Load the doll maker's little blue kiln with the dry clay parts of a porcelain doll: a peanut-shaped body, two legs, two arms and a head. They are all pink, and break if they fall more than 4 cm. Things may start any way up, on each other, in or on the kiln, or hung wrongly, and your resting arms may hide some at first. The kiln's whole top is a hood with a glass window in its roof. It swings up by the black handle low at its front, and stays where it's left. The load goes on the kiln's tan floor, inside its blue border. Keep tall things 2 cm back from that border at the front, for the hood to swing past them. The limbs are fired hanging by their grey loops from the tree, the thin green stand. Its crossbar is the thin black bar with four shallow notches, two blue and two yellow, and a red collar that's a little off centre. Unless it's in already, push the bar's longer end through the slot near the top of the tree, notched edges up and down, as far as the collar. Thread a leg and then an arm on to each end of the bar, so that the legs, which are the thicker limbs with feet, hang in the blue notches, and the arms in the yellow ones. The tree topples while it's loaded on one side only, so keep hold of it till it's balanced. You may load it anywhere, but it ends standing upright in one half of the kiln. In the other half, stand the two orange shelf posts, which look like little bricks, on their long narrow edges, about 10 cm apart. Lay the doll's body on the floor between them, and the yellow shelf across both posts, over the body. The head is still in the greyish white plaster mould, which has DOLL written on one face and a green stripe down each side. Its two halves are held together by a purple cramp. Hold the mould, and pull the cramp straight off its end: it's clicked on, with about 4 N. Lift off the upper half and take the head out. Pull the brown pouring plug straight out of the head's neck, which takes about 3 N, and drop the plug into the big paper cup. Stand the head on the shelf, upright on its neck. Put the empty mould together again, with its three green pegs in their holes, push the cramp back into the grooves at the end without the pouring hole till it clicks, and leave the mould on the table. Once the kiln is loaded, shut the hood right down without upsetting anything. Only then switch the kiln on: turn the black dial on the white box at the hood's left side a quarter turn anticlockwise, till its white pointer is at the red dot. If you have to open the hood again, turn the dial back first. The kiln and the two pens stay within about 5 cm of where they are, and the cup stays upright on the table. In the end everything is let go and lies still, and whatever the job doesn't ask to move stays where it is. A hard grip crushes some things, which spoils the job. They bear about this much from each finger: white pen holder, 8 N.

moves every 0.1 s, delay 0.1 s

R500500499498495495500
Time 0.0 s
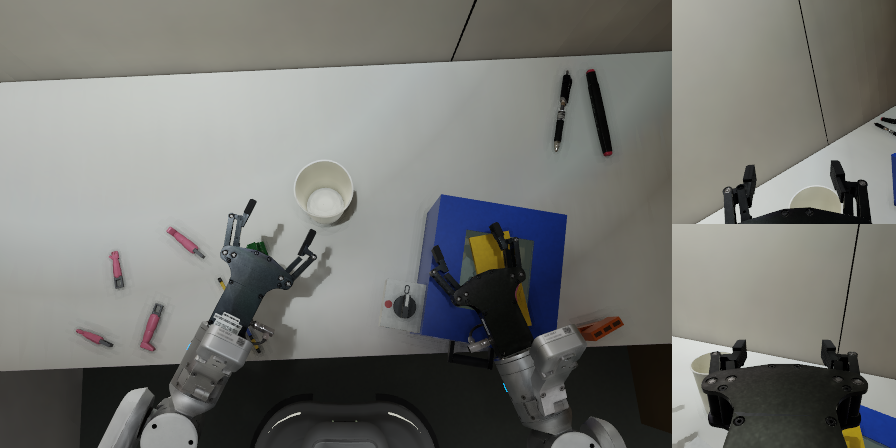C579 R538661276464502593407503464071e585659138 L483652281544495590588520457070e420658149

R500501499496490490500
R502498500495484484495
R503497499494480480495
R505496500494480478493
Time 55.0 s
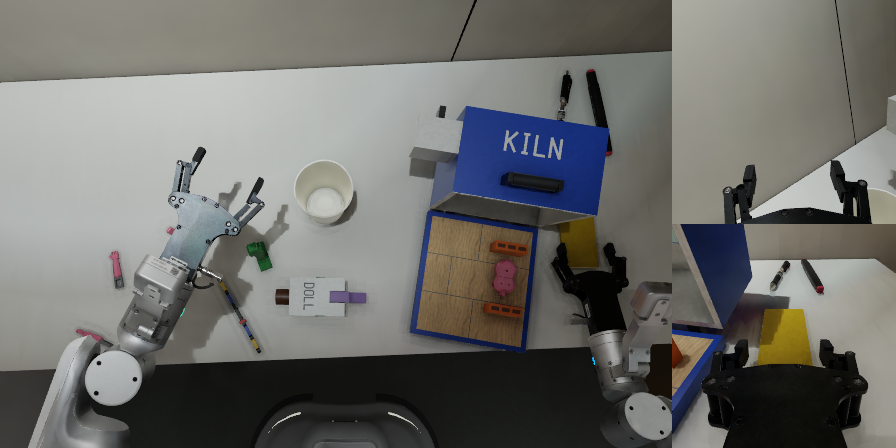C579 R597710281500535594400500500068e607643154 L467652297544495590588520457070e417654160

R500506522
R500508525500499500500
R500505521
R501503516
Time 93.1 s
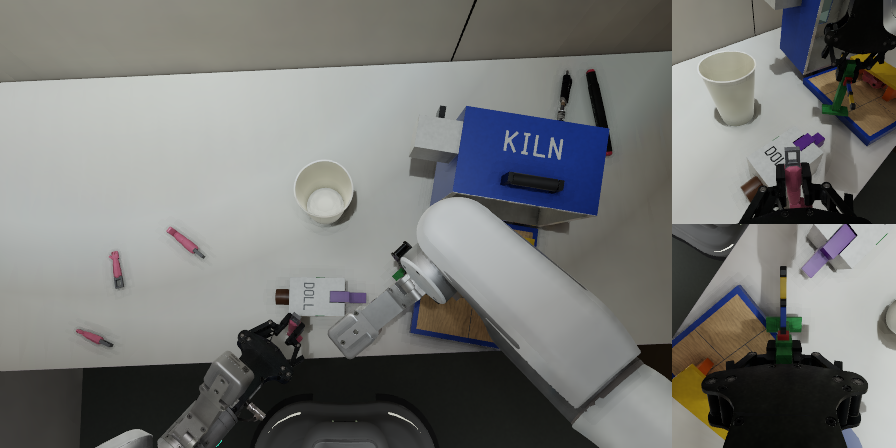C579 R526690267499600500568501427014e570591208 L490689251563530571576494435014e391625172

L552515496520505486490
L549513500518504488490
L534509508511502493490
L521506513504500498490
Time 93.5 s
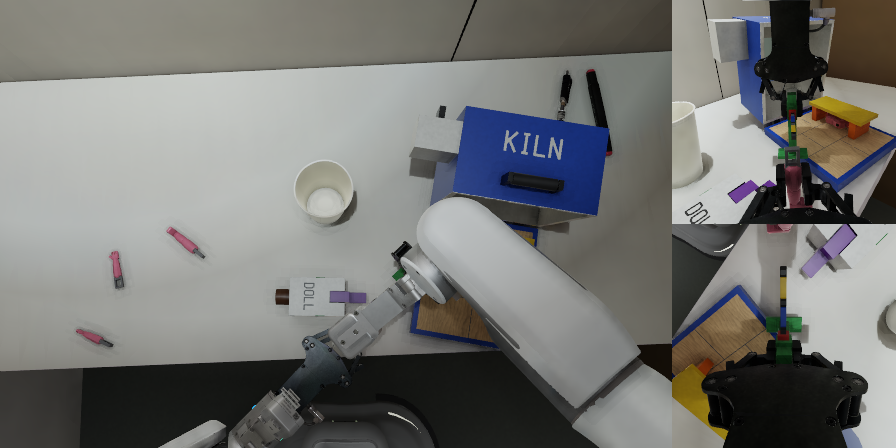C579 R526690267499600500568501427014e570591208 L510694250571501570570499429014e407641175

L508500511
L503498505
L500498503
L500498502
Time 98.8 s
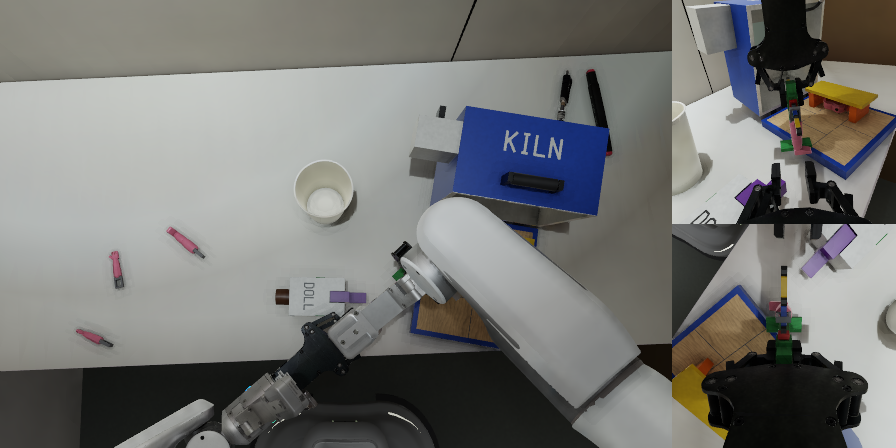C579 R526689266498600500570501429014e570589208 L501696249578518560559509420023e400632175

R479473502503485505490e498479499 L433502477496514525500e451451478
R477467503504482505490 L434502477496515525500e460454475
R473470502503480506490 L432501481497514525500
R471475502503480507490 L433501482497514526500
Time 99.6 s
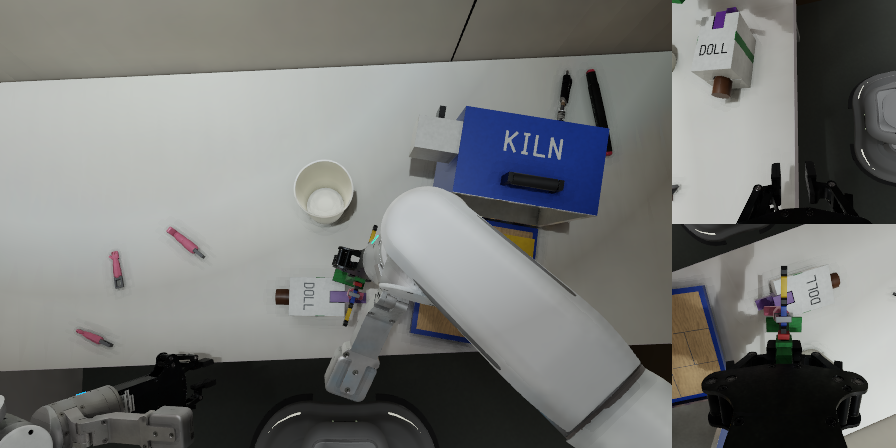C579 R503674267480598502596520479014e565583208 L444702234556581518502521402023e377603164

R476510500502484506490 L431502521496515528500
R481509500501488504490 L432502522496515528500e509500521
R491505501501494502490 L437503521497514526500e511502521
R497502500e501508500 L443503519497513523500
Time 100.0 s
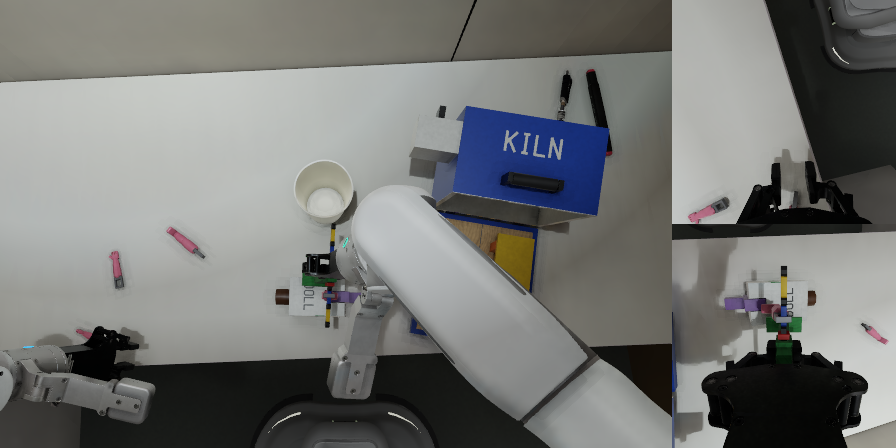C579 R495677267474596500596526498014e560587209 L415704241521598504473509404023e380601171

Re504507500 L458502513497510517500
L472501509498506511500
L486501504499503506500
R502501501 L496500501
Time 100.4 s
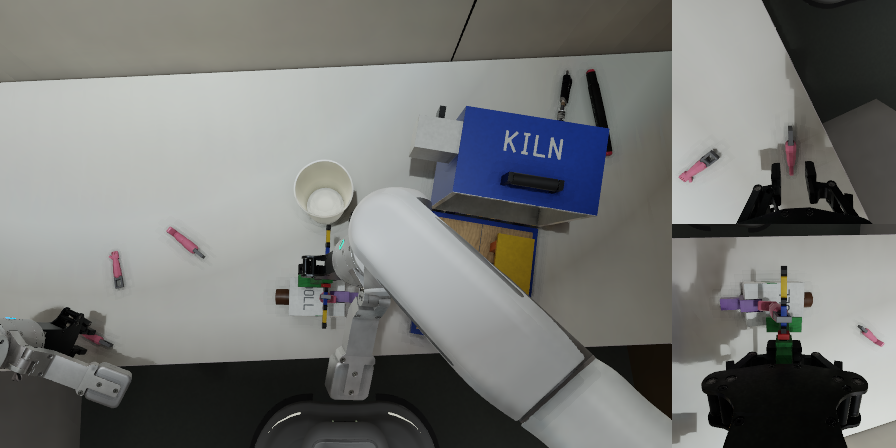C579 R495677267473596500596527498014e561589209 L402704245503600499462500407023e383601176

R501501501
hold
hold
hold
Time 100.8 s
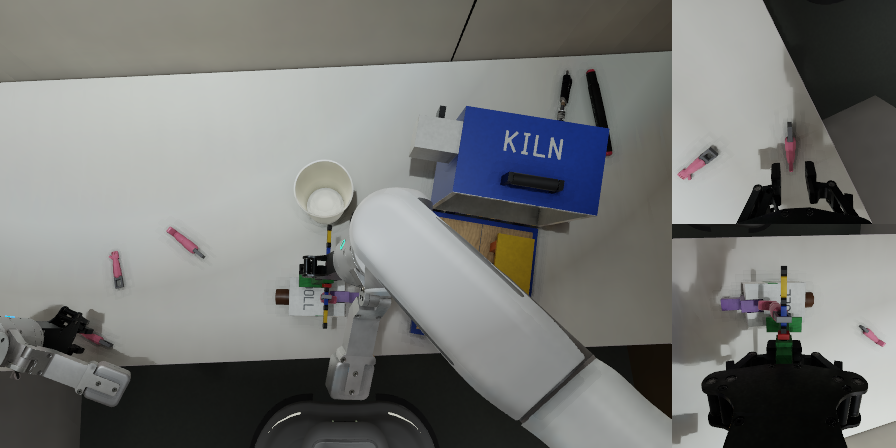C579 R495677267473596500596527498014e561589209 L402704245502600499462500407023e383601177

hold
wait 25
L500507500
L501514500
L500523498
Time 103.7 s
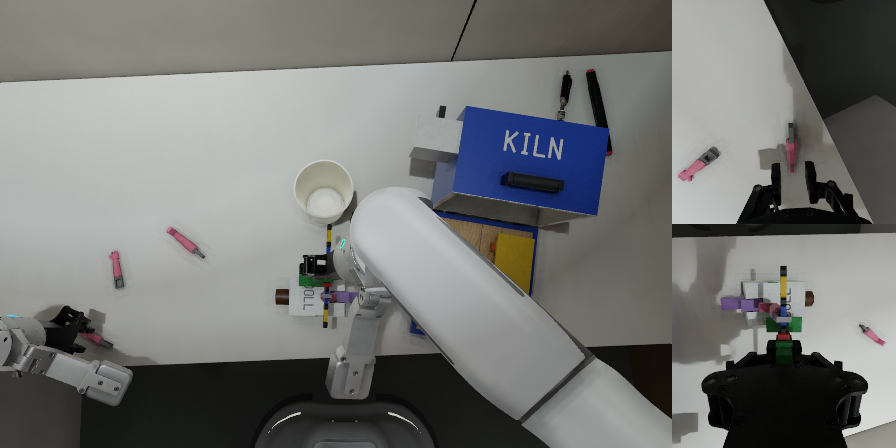C579 R495677267473596500596527497014e561589209 L402706245502600499462500407023e384602178

L500527498499501499500
L500522498
L500516498
L500508499500500500477
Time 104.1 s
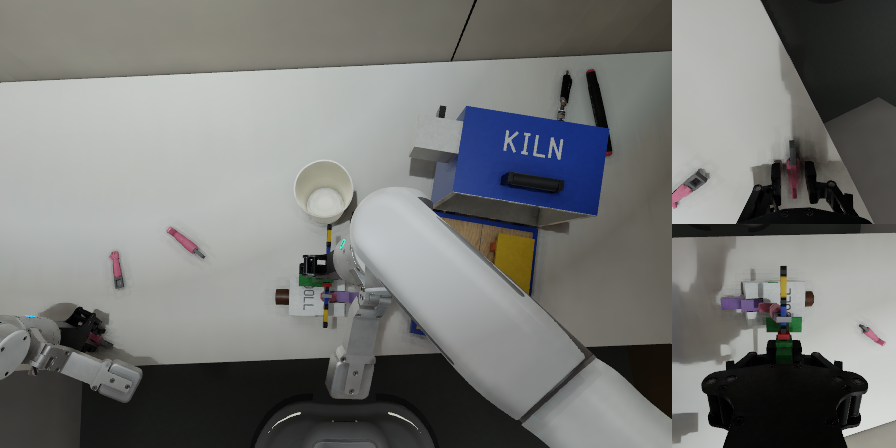C579 R495677267473596500596527497014e561589209 L403715245503600499461500408023e386605180

L500504499500500500477
L500501500500500500488
L499501499500500500490
L499501499500500500490
L499501499500500500490
L504488499500500498490
L509475499499499496490
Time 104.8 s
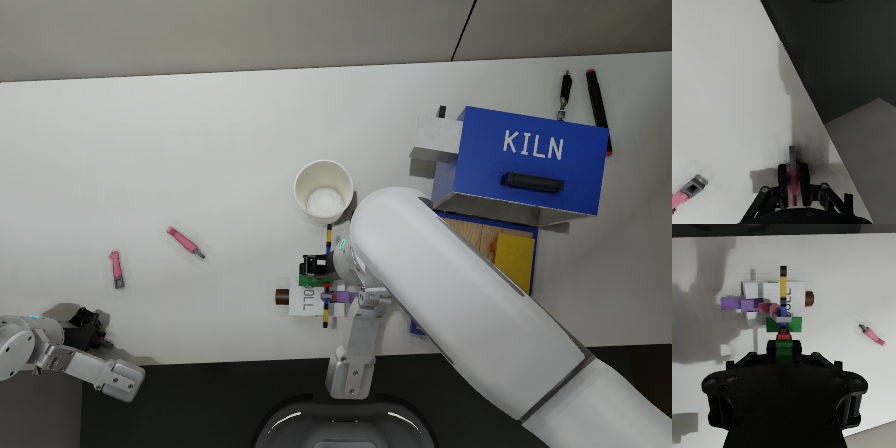C579 R495677267473596500596527497014e561589209 L403715244503600498461499408011e386605180

L534471501498496487490
L556475501497495479490
L562479499496495476490
L562482497496495476490
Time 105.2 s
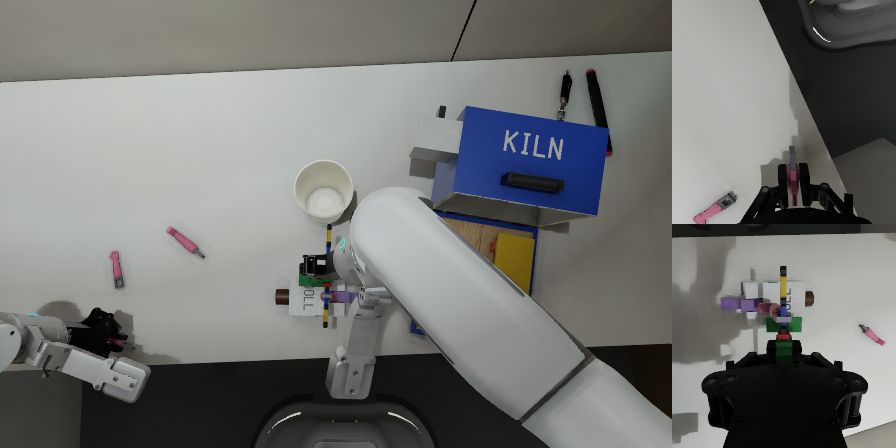C579 R495677267473596500596527497014e561589209 L423704244530595495468504405011e385604179

L561482497496495477490
L562482497495494477490
L563481497495494476490
L562482496495495476490
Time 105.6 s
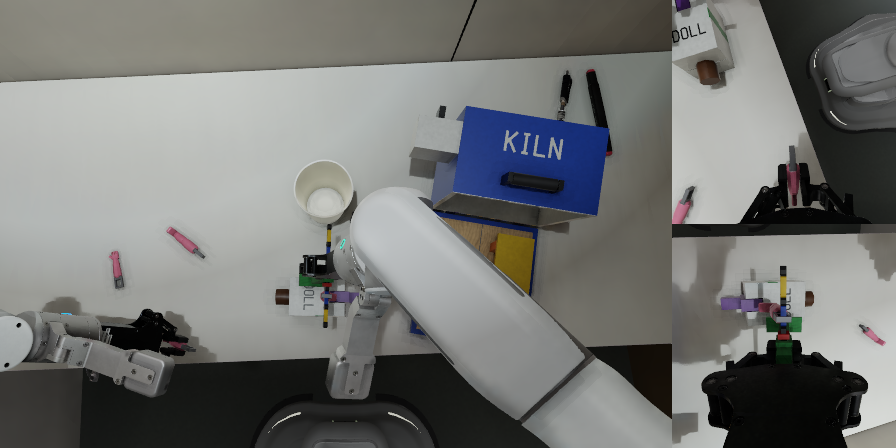C579 R495677267473596500596527497014e561589209 L449696243561579493479507402011e387608179

L561482496496495476490
L562482496496494476490
L562482495495494477490
L563482495495495476490
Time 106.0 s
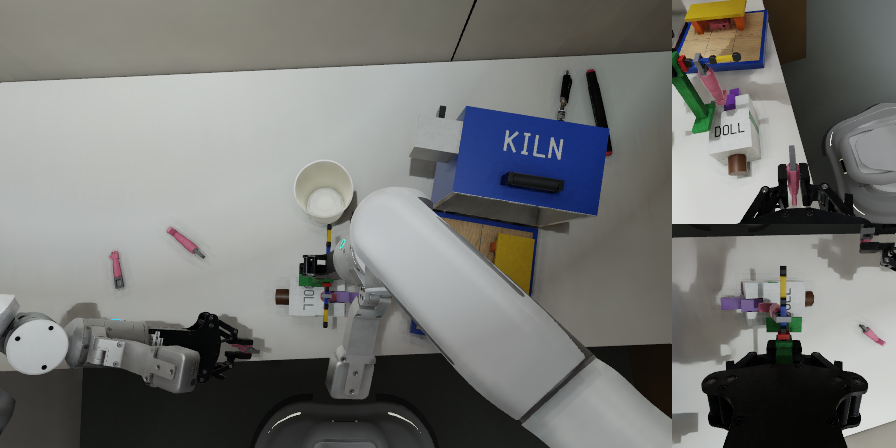C579 R495677267473596500596527497014e561589209 L475688242585552495491507401011e391616181

L558483498495496478490
L551486501495496480490
L531490510498497488490
L513497517499498496490
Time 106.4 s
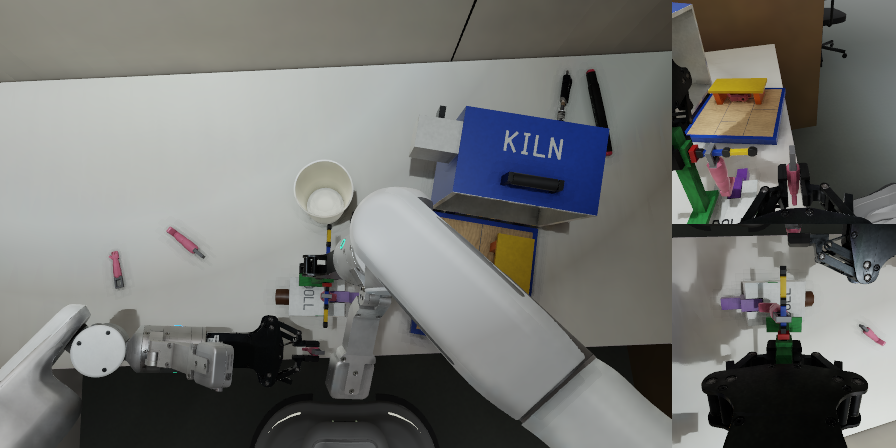C579 R495677267473596500596527497014e561589209 L495683242596528498497502400011e397623183

L503497515
L501497507e504505500
L499498502e502504498
L500498501
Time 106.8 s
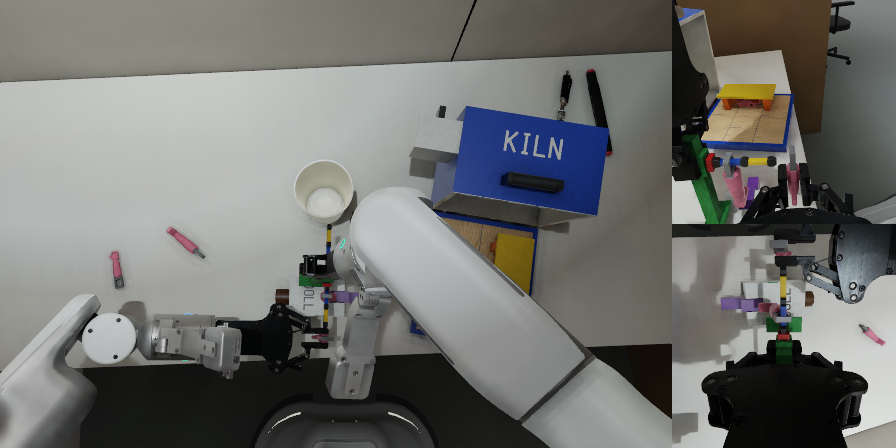C579 R495677267473596500596527497014e561589209 L495682246596527499498503400011e400626184

hold
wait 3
L499500504503502499490
L497500507505503499490
L498501507503501499490
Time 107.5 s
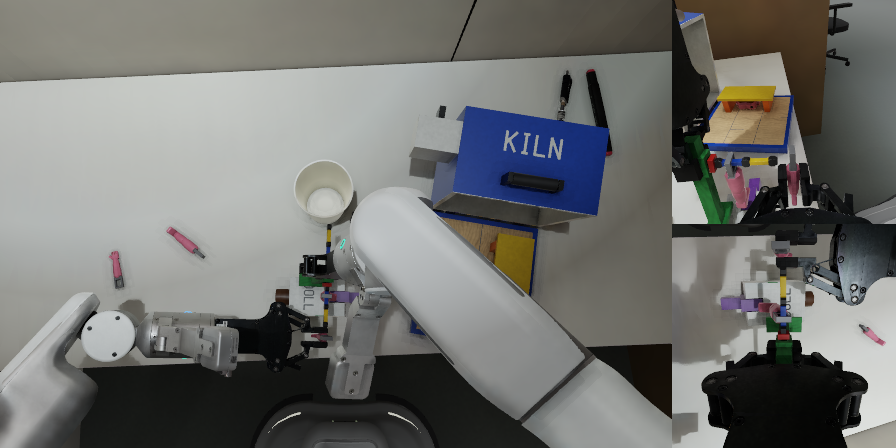C579 R495677267473596500596527497014e561589209 L495682247597526497496506400011e401626185

L499500503
hold
hold
hold
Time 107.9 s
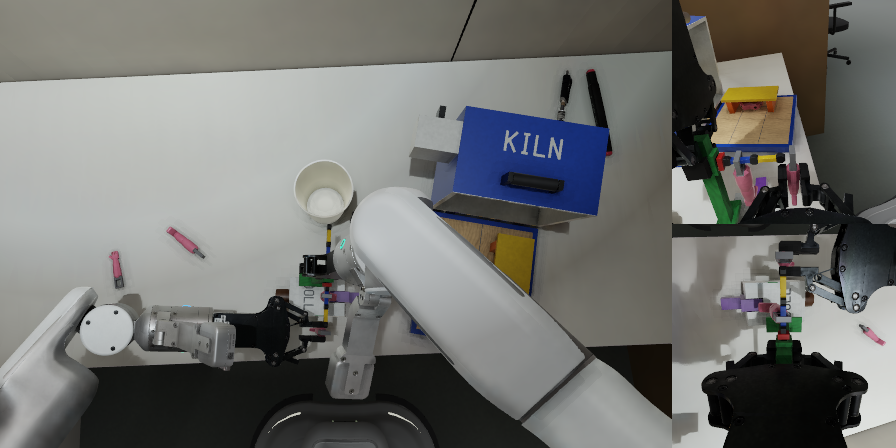C579 R495677267473596500596527497014e561589209 L495682248597526498496507400011e402627186

L501500503
L501500506501499500490
L501499505
L500499506
L500499508
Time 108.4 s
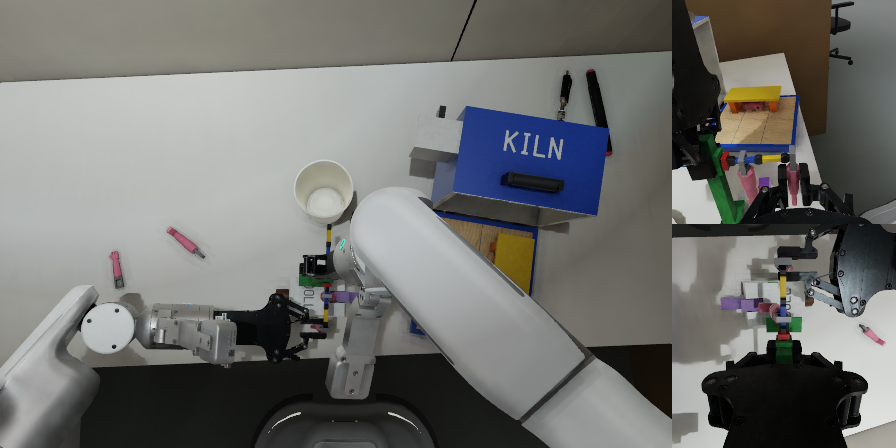C579 R495677267473596500596527497014e561589209 L495682249597526499497507400011e403627186

L501499507
L501499507
L500500507
L500500505
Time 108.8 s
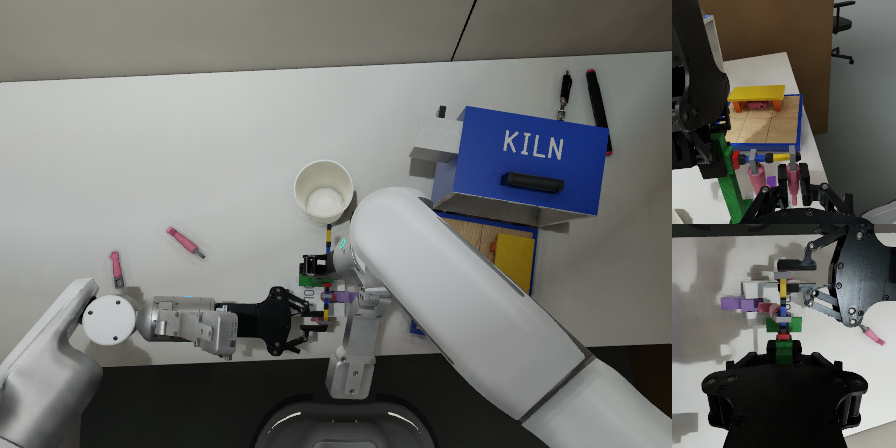C579 R495677267473596500596527497014e561589209 L495682252597526499497507400011e405627187

L500500502
hold
hold
L500499501500500500514
L500499500500500500508
